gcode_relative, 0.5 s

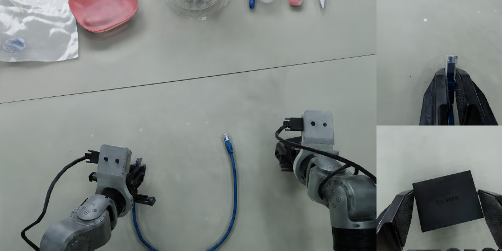R 363 -274 37, 63 -5 -77, -12 -99 -3, 63. L 352 22 27, 71 -36 -61, -31 -93 20, 7. Camera 94 -49 746, 42 -3 -91, -8 -100 0

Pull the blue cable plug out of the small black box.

T1 G91 G1 X-0.3 Y-2.4 Z-15.2 A0.1 B0.3 C-0.1 S23.5
T2 G91 G1 X0.9 Y1.0 Z-6.8 A2.4 B-0.1 C0.3 S0.0
